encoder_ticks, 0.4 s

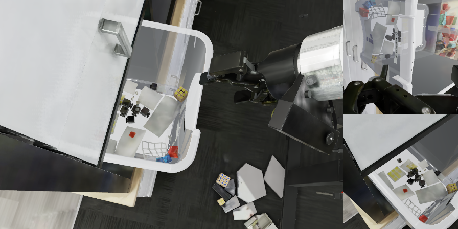R joints -7 -7 8 -137 2 171 89, 632 14 331, 64 1 -77, 77 0 64, 88. Camera 679 207 811, 5 -26 -96, -98 -19 0
1969,1971,2143,489,2076,3990,3060,88

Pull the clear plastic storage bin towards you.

1975,1924,2138,463,2095,3945,3041,88
